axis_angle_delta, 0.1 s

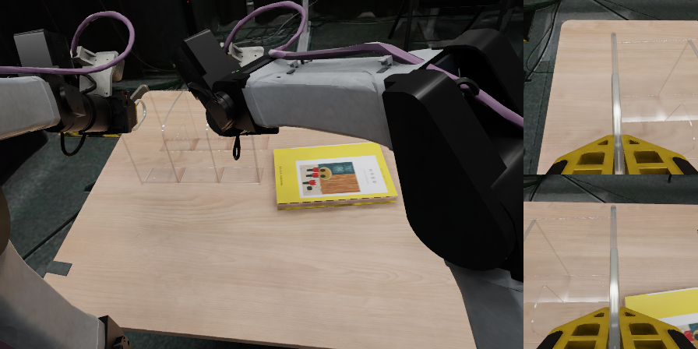R 426 103 151, 79 -1 -62, 2 -100 5, 3. L 419 338 148, 76 -3 -65, 1 -100 5, 3. Camera -70 -1 554, 65 14 -74, 12 -99 -8

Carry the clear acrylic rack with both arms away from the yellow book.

right position: 3.1 4.1 1.0; rotation: 0.43 -0.76 -0.49 3.2; gripper: 0.0
left position: 4.6 3.9 2.7; rotation: 0.38 -0.89 -0.24 7.0; gripper: 0.0
